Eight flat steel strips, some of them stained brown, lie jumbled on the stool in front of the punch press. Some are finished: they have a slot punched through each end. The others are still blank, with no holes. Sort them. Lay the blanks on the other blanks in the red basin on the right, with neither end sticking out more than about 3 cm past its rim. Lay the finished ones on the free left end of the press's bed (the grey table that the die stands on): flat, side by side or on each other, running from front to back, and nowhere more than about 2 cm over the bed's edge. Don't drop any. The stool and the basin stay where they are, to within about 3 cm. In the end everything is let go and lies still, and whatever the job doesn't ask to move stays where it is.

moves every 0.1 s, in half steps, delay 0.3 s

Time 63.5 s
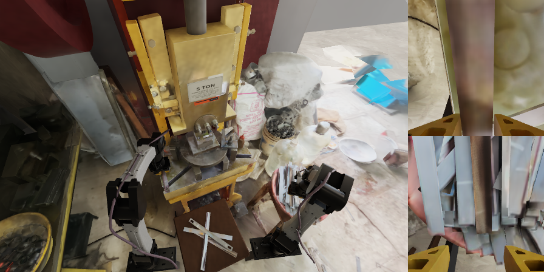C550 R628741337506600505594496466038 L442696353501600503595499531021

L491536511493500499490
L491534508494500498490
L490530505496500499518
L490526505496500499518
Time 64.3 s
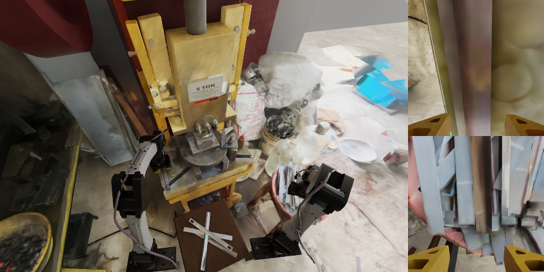C550 R628741337506600505594496466038 L441700357501600500595499531037

L494512495
L498496487496498499500
L508478467503494497500
L512470450507490498500
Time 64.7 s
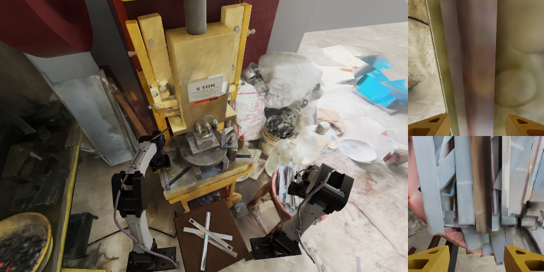C550 R628741337506600505594496466038 L440701357501600500595499532038

L519464426513484498500
L526460425518480497500
L534470418517476496500
L543482418512476495500
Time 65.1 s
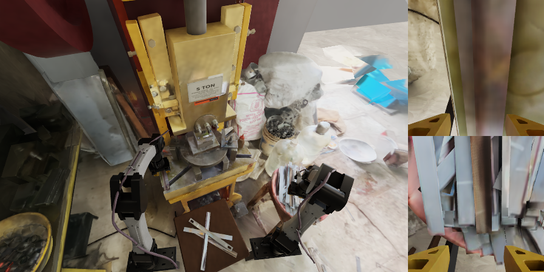C550 R628741337506600505594496466038 L439701352501600499594500534038

L547492419511476494500
L550498422512474492500
L553502424511474491500
L555506425509474489500
